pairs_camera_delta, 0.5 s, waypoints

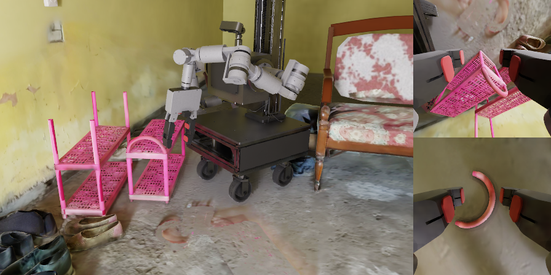R 292 19 2774, 27 74 62, 64 34 -69, 106. L -147 25 1838, -17 90 40, -78 13 -61, 106. Camera 1042, 0 -94 -34

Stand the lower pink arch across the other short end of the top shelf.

R: position x=+25 y=+0 z=-17 rotation rx=-3.4 ry=-1.9 rz=-4.1 grip=-1 | L: position x=+0 y=+0 z=+0
